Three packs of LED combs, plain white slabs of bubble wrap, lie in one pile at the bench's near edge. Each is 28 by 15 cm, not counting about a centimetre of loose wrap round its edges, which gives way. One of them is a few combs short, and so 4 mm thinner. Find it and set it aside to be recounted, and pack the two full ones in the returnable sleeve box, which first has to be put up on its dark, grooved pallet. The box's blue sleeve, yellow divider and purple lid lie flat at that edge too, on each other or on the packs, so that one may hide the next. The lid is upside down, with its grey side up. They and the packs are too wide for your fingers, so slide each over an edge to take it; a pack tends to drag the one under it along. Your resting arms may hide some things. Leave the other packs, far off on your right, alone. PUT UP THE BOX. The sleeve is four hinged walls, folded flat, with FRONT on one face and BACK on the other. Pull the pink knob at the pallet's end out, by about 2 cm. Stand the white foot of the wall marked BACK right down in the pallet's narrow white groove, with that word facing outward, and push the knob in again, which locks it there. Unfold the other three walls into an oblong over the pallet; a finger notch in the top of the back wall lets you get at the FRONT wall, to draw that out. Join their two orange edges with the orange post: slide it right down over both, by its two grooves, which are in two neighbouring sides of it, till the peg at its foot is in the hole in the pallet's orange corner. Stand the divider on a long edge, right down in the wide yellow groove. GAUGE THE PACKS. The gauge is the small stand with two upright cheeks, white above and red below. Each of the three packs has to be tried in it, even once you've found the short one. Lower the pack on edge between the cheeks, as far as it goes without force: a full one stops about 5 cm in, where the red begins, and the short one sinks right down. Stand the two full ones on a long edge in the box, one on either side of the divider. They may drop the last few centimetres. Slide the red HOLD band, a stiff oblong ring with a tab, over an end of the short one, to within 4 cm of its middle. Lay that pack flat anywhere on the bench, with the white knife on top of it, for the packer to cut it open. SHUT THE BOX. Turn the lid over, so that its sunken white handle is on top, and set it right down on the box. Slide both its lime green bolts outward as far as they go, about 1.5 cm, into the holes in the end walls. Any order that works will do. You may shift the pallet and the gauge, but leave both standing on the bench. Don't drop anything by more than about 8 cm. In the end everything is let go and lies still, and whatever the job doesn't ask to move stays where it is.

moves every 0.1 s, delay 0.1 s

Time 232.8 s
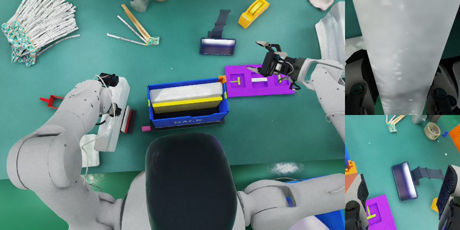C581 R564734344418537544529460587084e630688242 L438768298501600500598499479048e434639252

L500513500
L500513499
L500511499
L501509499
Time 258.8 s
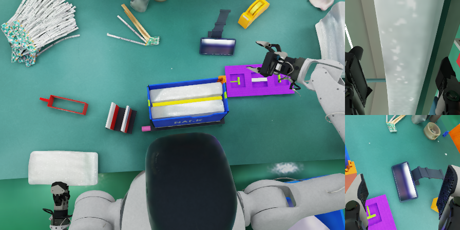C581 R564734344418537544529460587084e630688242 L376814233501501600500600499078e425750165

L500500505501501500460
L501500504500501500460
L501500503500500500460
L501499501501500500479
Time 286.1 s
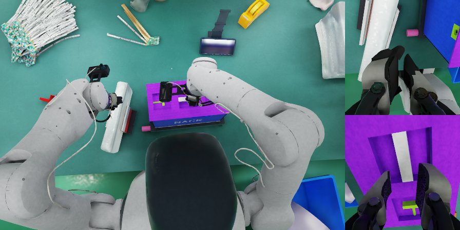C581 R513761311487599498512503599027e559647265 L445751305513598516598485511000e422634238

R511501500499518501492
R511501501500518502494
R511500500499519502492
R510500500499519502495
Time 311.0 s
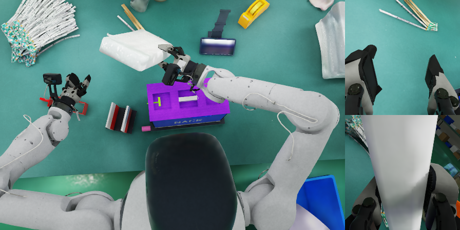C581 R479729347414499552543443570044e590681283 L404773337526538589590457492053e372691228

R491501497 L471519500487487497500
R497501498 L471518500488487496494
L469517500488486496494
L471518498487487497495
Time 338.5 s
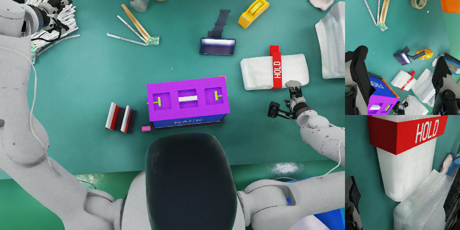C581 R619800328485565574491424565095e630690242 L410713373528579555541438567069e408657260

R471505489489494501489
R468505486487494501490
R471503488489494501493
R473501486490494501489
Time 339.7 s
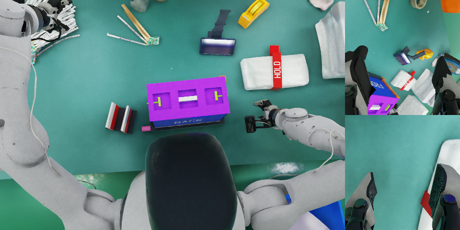C581 R589805305472590534478460589061e622677252 L410713373528579555541438567069e408657260

R471503474489496500495
R480502483493497500500
R480502483494497500492
R476503478492497499492
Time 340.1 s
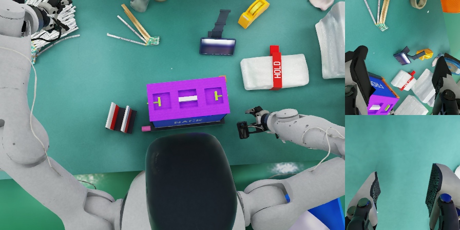C581 R581806297471593522474471592053e619676255 L410713373528579555541438567069e408657260

R470503474491496499495
R480502482494497499500
R479502483495497498500
R475502480494496497500
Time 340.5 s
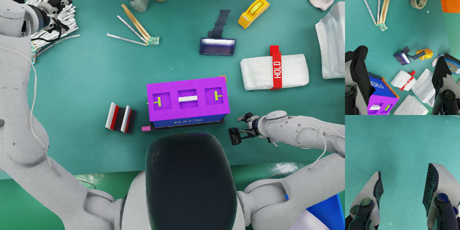C581 R573807290473595513471479593049e617675258 L410713373528579555541438567069e408657260

R468502475493495498500
R479502482495496499500e496505509
R478501482496496499500e495505510
R473501482496497498500
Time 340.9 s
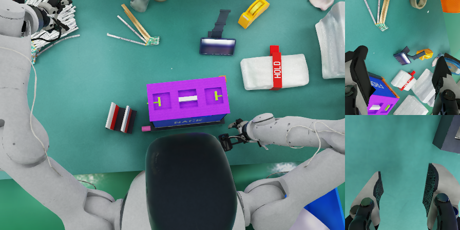C581 R564807282475597504466487593049e613676263 L410713373528579555541438567069e408657260

R466500477495495498500
R477501484496496498500
R477500484497496498500
R473500483497497498500
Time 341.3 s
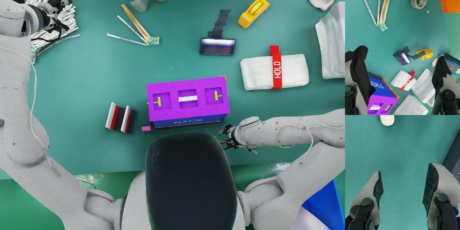C581 R553807274479598498462494592049e608679270 L410713373528579555541438567069e408657260

R468499479497496498500
R477500485498496498500
R480500486498497499500
R482499489
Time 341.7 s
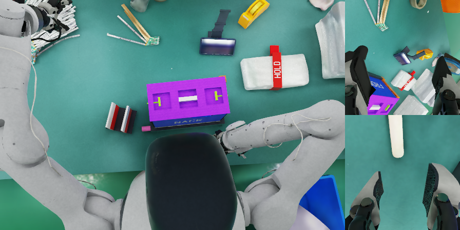C581 R543807268482598494458498591049e601681276 L410713373528579555541438567069e408657260

R483499488499498500500
R487499490
R490500492499498499500
R491500494
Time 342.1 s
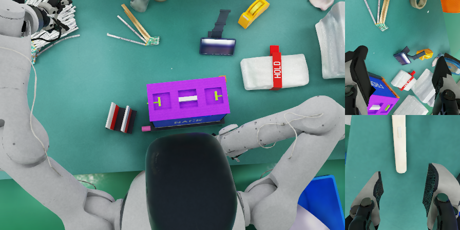C581 R538807264483598493457499590049e597683279 L410713373528579555541438567069e408657260

R493500495
R494500496
R495499495
R495499496499499499500
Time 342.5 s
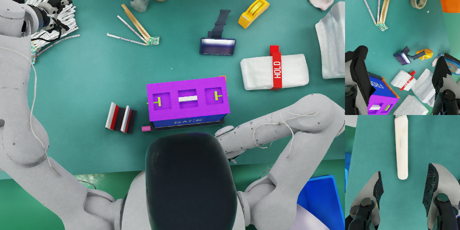C581 R535806263483598493456499590049e595683281 L410713373528579555541438567069e408657260

R495500496
R496500498
R498500499
hold
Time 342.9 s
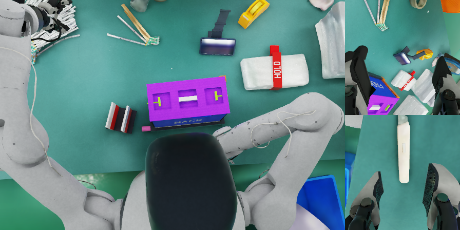C581 R534806262484598492455500590049e593684282 L410713373528579555541438567069e408657260

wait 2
R499510499500500500492
R499517499500500500492
R500518498500500500495
R500515498
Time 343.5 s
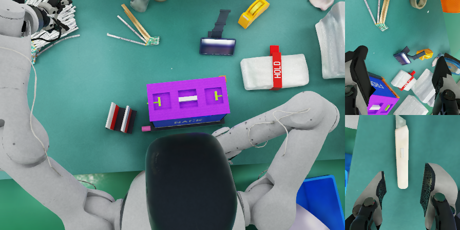C581 R534811262484598492456500590041e591688284 L410713373528579555541438567069e408657260

R500513498
R500509499
R501508499
R501507500
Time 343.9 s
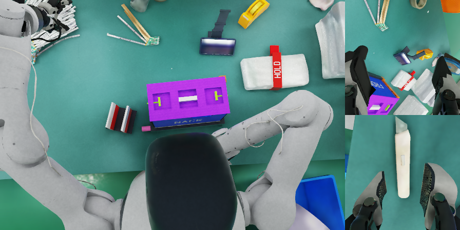C581 R533815261484598492456500590041e590691285 L410713373528579555541438567069e408657260

R501507500
R500506500e491501504
R501506499e490499504
R502504499500500499460
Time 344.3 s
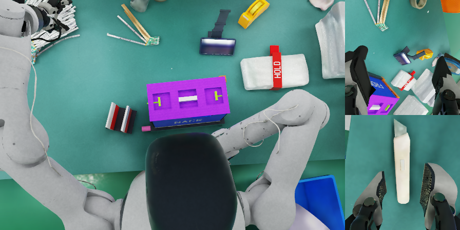C581 R533817261483598492456500590041e588692286 L410713373528579555541438567069e408657260

R501503500500500500460
R501502500500500500473
R501501501500500500486
R501501501500500500486
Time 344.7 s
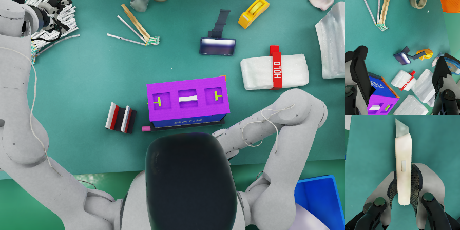C581 R533818261484598492456500590015e588690285 L410713373528579555541438567069e408657260

R501501501500500500486
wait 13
R505483502
R509466503500502500490
R521476507499504500490
R531495510499506500490
R537505511499507499490
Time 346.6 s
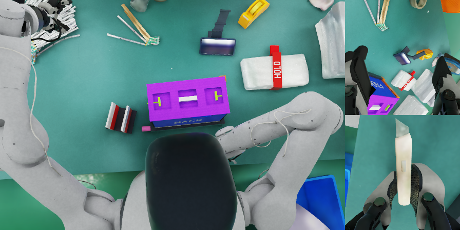C581 R541810263483598491459502591015e595683281 L410713373528579555541438567069e408657260

R537506510498508499490
R538505510498508499490
R538505509498508499490
R525503506499506500490
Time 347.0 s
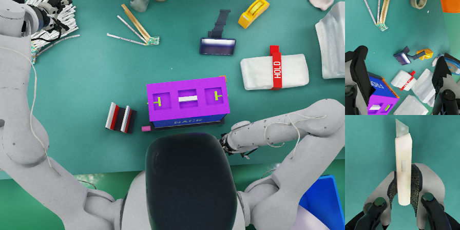C581 R555812267484598489468505595015e603681275 L410713373528579555541438567069e408657260

R525502507499506499490
R531501509498508499490
R537502512499510499490
R524501508500506499490
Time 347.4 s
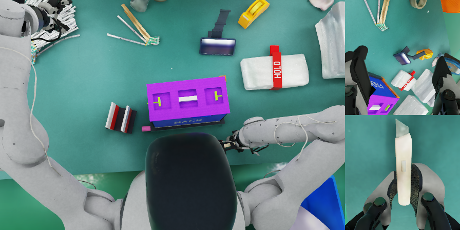C581 R566813270483598489478508597015e609679270 L410713373528579555541438567069e408657260

R523500510499507499490
R528498514498509499490
R535498519499511498490
R523498513500507499490
